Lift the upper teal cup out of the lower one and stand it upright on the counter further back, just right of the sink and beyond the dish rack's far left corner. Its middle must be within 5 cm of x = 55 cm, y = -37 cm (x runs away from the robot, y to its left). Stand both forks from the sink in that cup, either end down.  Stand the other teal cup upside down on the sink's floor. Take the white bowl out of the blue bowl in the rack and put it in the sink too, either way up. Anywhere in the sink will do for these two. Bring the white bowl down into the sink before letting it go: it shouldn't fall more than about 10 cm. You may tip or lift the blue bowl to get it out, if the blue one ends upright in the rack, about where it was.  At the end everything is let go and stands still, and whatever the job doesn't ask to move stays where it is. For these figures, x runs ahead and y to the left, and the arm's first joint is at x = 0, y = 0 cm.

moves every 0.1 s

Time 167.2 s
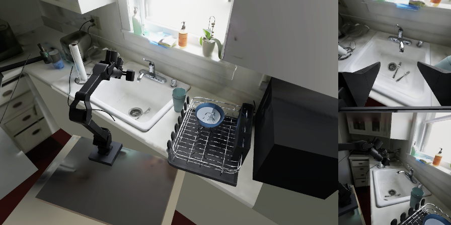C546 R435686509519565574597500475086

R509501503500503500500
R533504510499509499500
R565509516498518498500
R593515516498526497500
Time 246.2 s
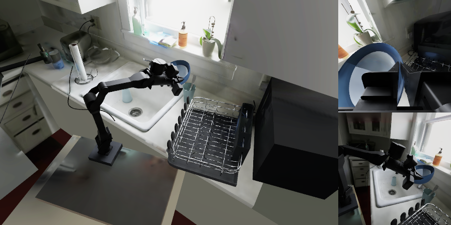C546 R517671485582529550544525414001

R431466527506482487500
R446476517504486490500
R467487509503492494500
R487496503501497498500
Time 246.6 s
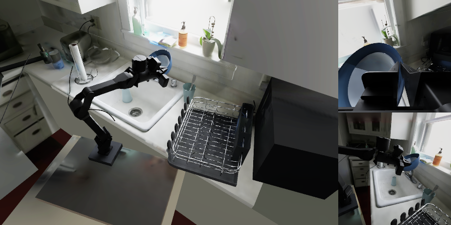C546 R499662492575516565561523424001

R498500500
hold
hold
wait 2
R502504503499500499500
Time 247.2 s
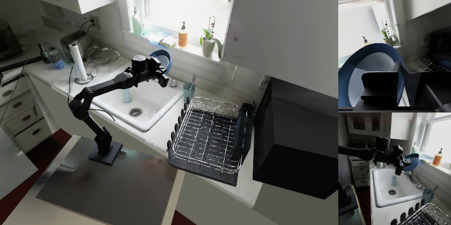C546 R499662492575516565561523424001

R506513513495498497500
R510528526491496494500
R513543538486493492500
R512557547483491490500
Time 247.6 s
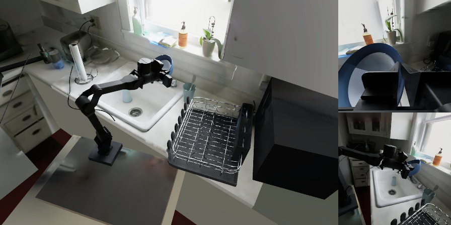C546 R502672501572518567567511426001

R507568554480489487500
R500579555479487485500
R492586554478486483500
R483591549478485482500
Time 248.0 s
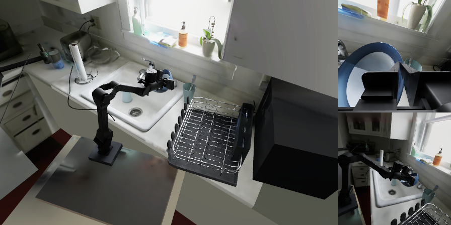C546 R501708525561526574579471445001

R476591541479485482500
R470587532481485482500
R466579524482486483500
R467569515485487484500
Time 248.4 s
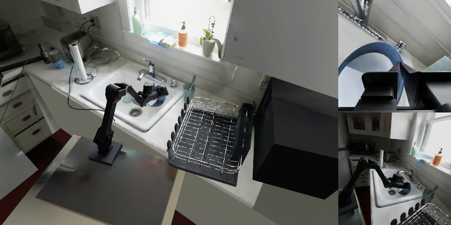C546 R488741536551533579577442474001

R470557509488489487500
R477541504491492490500
R485524502494495494500
R494508500498498498500
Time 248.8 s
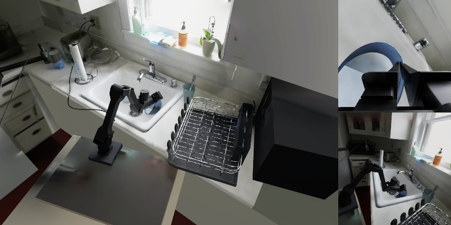C546 R480756538547536581571431490001

hold
hold
hold
hold
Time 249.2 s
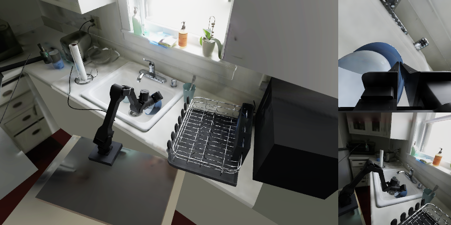C546 R480756538547536581571431490001

hold
R496501503496498493500
R493502506492495486500
R490502509490493483500
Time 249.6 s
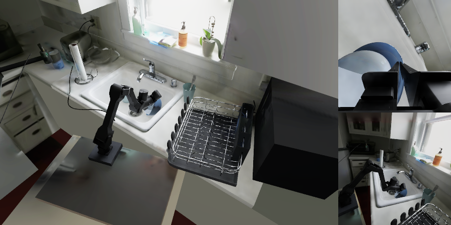C546 R478756539547536581563422498001

R490501509491494483500
R490502508491494484500
R490501508491494484500
R490501507491494486500
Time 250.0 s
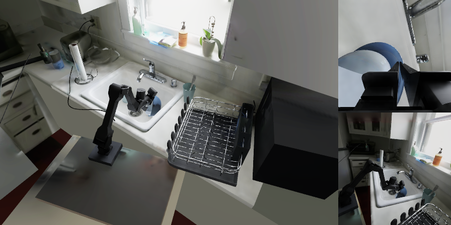C546 R474756542547536581544411513001

R492501506492495487500
R492501506493495488500
R492501505493496488500
R492501505494496489500
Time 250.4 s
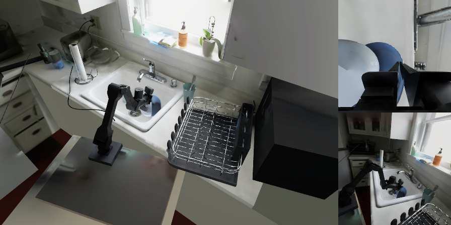C546 R471757544547536581528407525001

R494501504494496490500
R494501504494496490500
R494501504495497490500
R494501504495497491500
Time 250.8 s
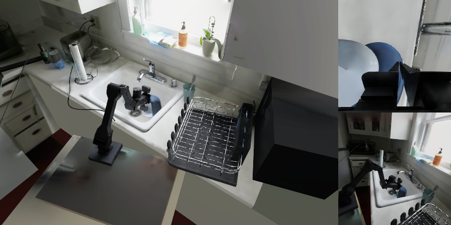C546 R468757546547536581514407533001

R494502504495496491500
R495502504495496492500
R496502503495497492500
R497502503496498492500
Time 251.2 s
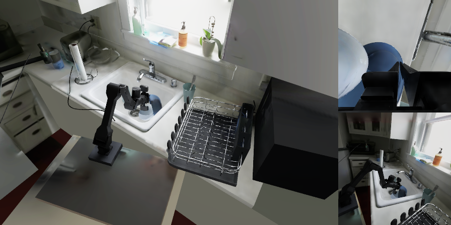C546 R467757547547535581501408539001

R498502503496497493500
R502499503497498496500
R507498502498499498500
R510496502
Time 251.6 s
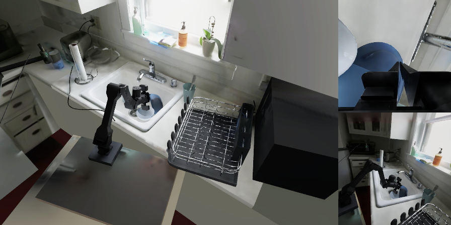C546 R468756548547535581495409542001

R511495503
R510494502500500501500
R511494501500501502500
R509491500502502504500
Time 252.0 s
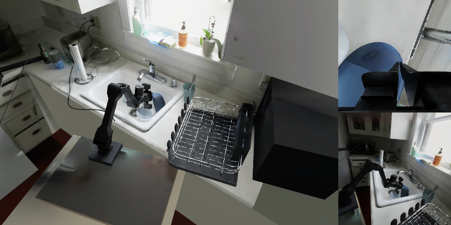C546 R473754549547535581497409541001

R508489498504503507500
R507489498504502507500
R507490497504502508500
R506490497504503508500
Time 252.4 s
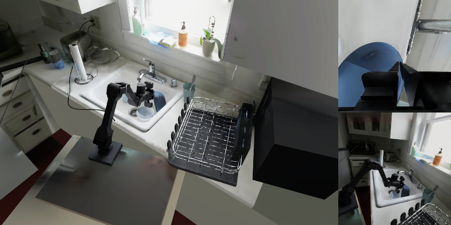C546 R476749548547535581508407536001

R506488498505503508500
R504492498503502506500
R506494496504503509500
R508493495506505513500
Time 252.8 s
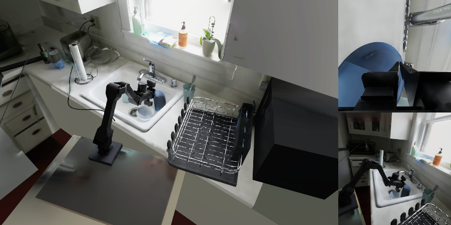C546 R478745547547535581520406529001

R505495496505504510500
R504498496504503508500
R504501496504502507500
R504500496505503508500
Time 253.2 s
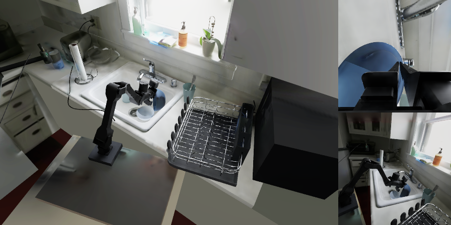C546 R480744545547535581533408520001

R504501496504503508500
R503500497503502507500
R503501497503502507500
R503501497503503507500
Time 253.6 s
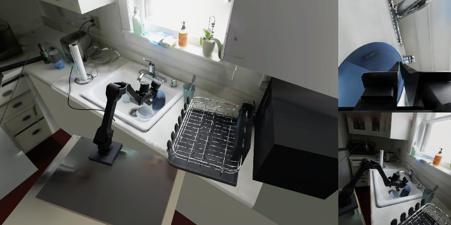C546 R482743544547535581542411514001

R503501497503503507500
R503501496503502506500
R502502497502501504500
R502501498502501504500
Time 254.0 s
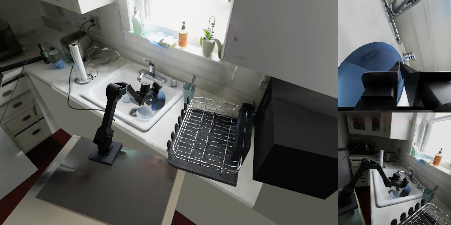C546 R483743543547535581549413509001

R502501498503502506500
R503500496504503507500
R503500496503503507500
R503501497503502506500
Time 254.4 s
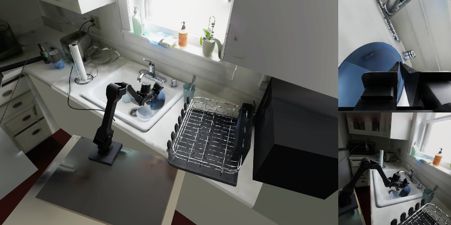C546 R484742542547535581557418502001

R502500498502501504500
hold
R500502500
hold
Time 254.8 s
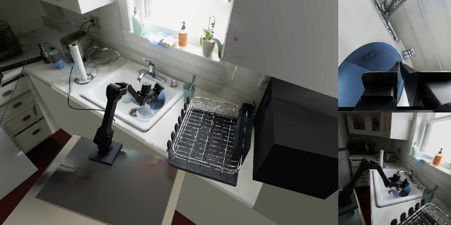C546 R485742541547535581559419501001

R500502500
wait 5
R501497499501501501500
R506485497504503503500
R511472492507505505500
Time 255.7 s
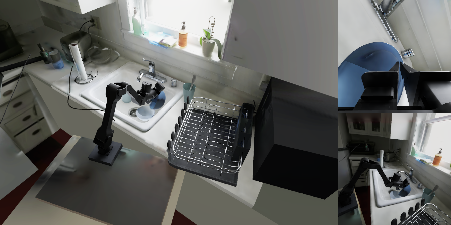C546 R486739541548534581561421497001

R516458487510507508500
R518446481513509510500
R520436474516511511500
R519429467519512512500
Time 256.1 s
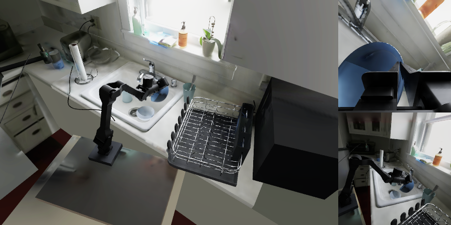C546 R494717532556526579569433474001

R515424461521511514500
R511422453522511514500
R506421447523511514500
R498423443525511514500
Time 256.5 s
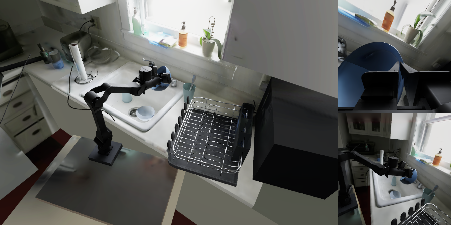C546 R498686513565513575572460444001

R492426439526510513500
R485432438525509512500
R479441439524508511500
R474447442524507510500
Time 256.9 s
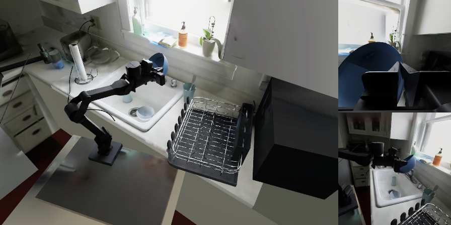C546 R493659489574500567567495426001

R471455447522505508500
R471464453520504507500
R472472460517503506500
R476479468514502504500
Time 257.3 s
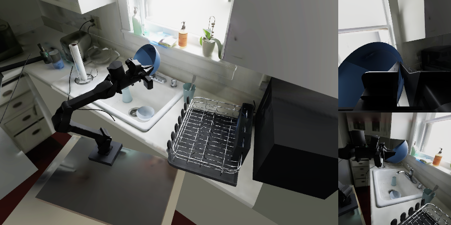C546 R482645471579490561561521424001

R481485477510502503500
R488492487506501502500
R495497495
R499499499
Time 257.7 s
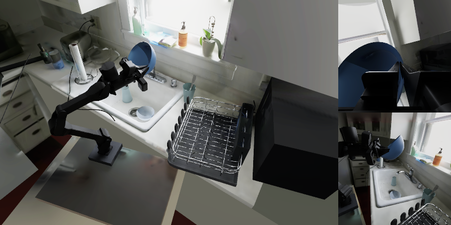C546 R478642466580487558559528424001

hold
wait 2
R502501500
R510503501499501502500
R520505503498503505500
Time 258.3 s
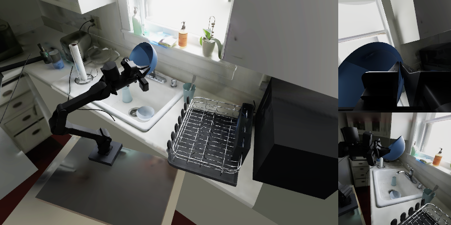C546 R481643467581489558558528424001

R531508504497505507500
R540513504496506509500
R549519504496507511500
R556525503495509512500
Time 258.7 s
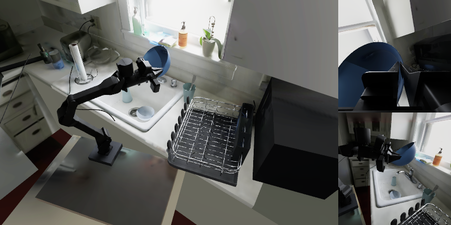C546 R497650468586504551547531417001

R561531500495510513500
R565537496495510515500
R567544492495510516500
R567550489494511516500
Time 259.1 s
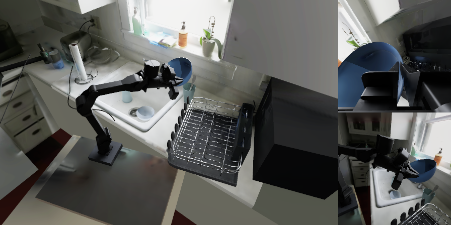C546 R520663467589523539531532410001

R565557486494511516500
R561560482495511515500
R555563479496510515500
R549563477496510514500
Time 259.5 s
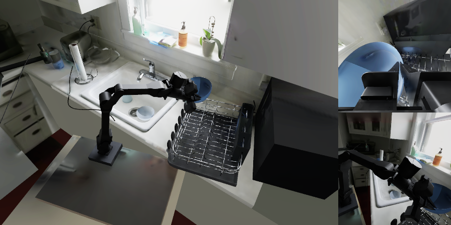C546 R546692459586547521507529405001

R542562476496509513500
R535559476496508512500
R527552479497507511500
R520544483498506509500
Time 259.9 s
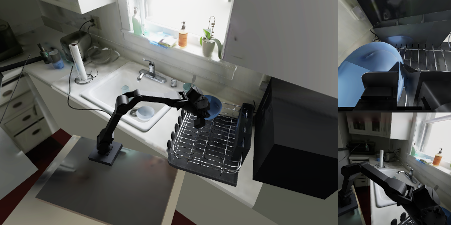C546 R559715449578562509492524403001

R514532487499504506500
R508518492499502503500
R503506497
hold
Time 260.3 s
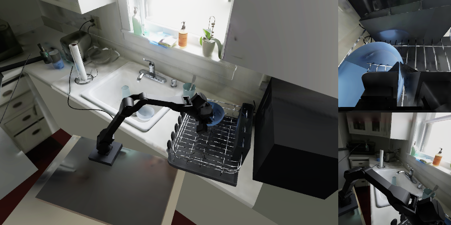C546 R562722446575565506488522403001

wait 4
R500502500
R500504501
R500505501
R500507500
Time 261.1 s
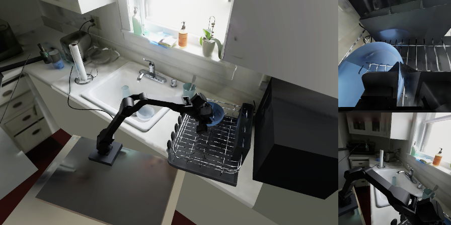C546 R562723447576565506488522403001

R500506500
R500506500
R500505501
R500506501
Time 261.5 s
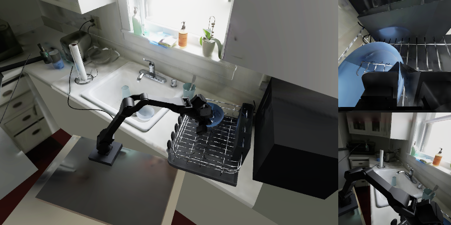C546 R562725447576565506489522403001

R500503500
R499503500
R499502500500500501526
R500502500500500501526
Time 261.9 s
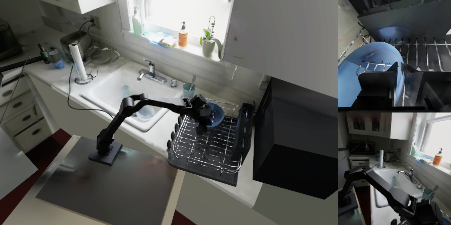C546 R562725447576565506489522403017

R500502500500500501520
hold
R498494499
R495489498
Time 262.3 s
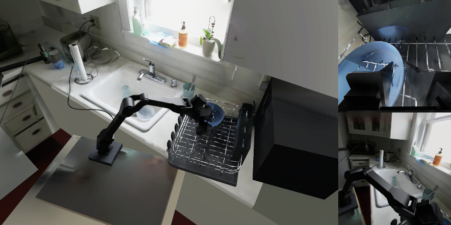C546 R561724447575566506488522403026

R496489499
R495490498500500500509
R494489498500500500509
R495490498
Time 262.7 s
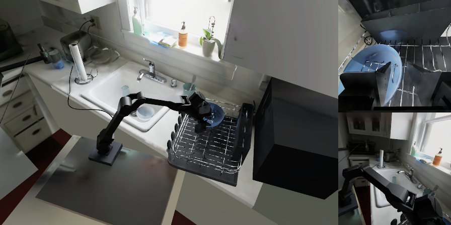C546 R559719446576565506488522403036

R495490498500500500523
R493489498500500500523
R493491499500500500512
R493492500500500501526
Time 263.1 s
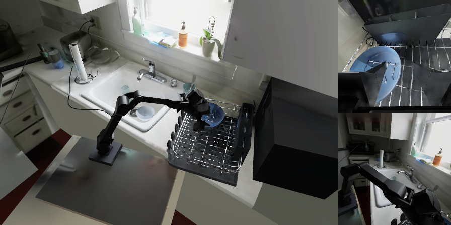C546 R557716445576565506488522403065

R492490499500500501528
R493491498500500500516
R497495499
hold
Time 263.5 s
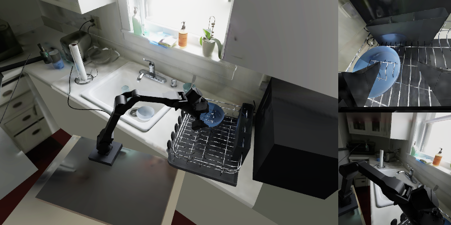C546 R555713445576565506488522403086

hold
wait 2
R498498505500499500500
R490494521499495500500
R477487543498488500500
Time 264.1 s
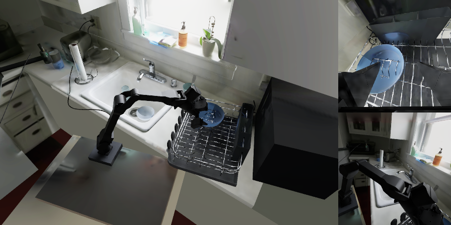C546 R552711450575565509493521403086

R463481562497482500500
R449478575496478499500
R434474582496474499500
R419474582496471499500
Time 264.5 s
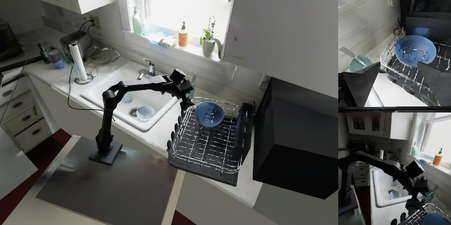C546 R530702480570565529525516404086

R407475577495469498500
R397477569495467497500
R391478556496466496500
R389482542496467496500
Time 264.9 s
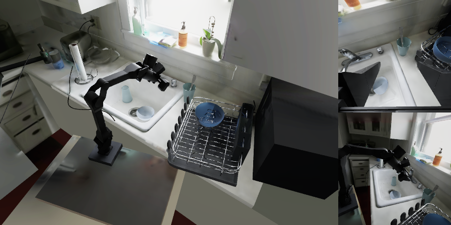C546 R489692506553565554566509425086

R392485528496468496500
R400488515497469496500
R411492504498472496500
R424495497498476496500
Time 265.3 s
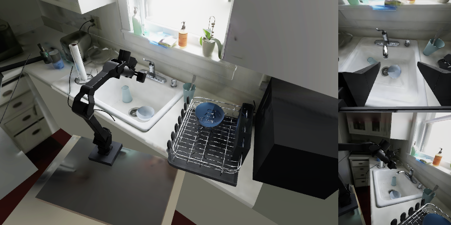C546 R450687511530565570591503458086

R439497493498480497500
R457498493499485497500
R475500495500492498500
R489500497500497499500
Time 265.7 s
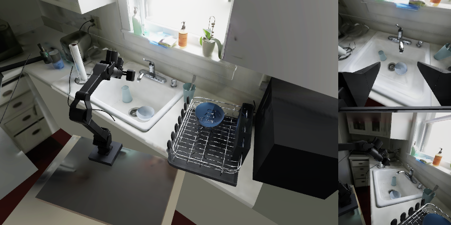C546 R435686509519565574597499475086

R498500499
hold
hold
hold
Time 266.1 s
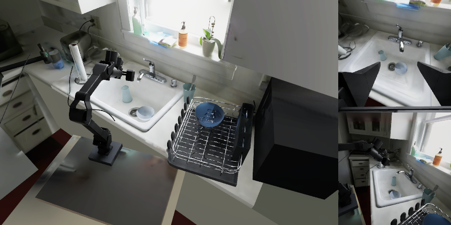C546 R434686509520565574597499475086

hold
hold
hold
hold
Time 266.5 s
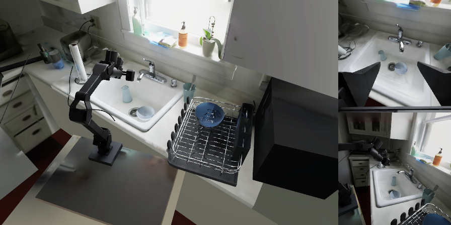C546 R434686509520565574597499475086

hold
hold
hold
hold
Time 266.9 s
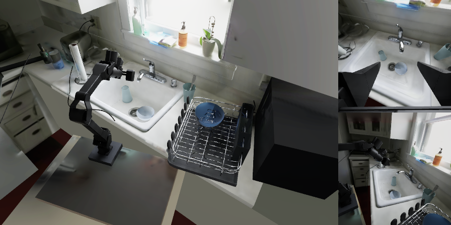C546 R434686509520565574597499475086

done
